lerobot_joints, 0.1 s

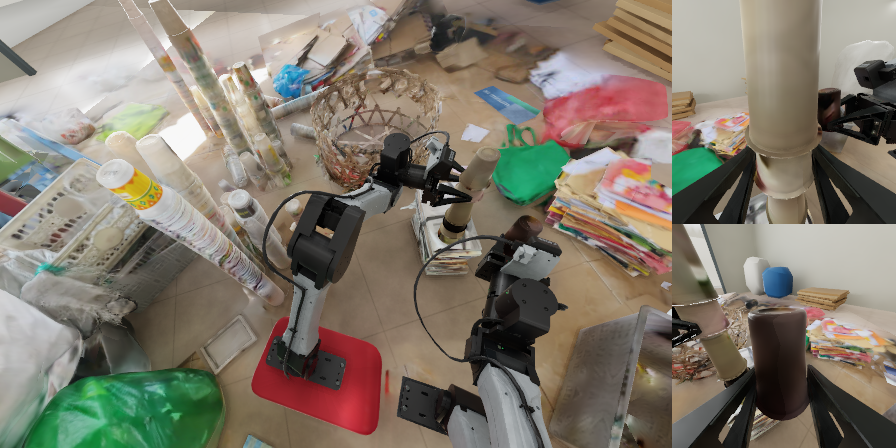R joints -7 57 17 31 5 1, 336 -225 437, 97 -20 -16, -21 -98 0, 51. L joints -15 128 88 41 81 -2, 448 -121 461, -10 -100 0, -100 10 0, 58. Camera 42 0 948, 44 26 -86, 29 -95 -14
{"right_j1.pos": -6.8, "right_j2.pos": 56.9, "right_j3.pos": 16.8, "right_j4.pos": 31.1, "right_j5.pos": 5.0, "right_j6.pos": 0.5, "right_grip.pos": 52, "left_j1.pos": -15.0, "left_j2.pos": 127.6, "left_j3.pos": 87.5, "left_j4.pos": 41.3, "left_j5.pos": 80.8, "left_j6.pos": -1.6, "left_grip.pos": 59}

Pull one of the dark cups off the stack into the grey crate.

{"right_j1.pos": -6.8, "right_j2.pos": 56.9, "right_j3.pos": 16.8, "right_j4.pos": 31.1, "right_j5.pos": 5.0, "right_j6.pos": 0.5, "right_grip.pos": 49, "left_j1.pos": -15.0, "left_j2.pos": 130.5, "left_j3.pos": 86.0, "left_j4.pos": 43.7, "left_j5.pos": 80.8, "left_j6.pos": -1.2, "left_grip.pos": 56}
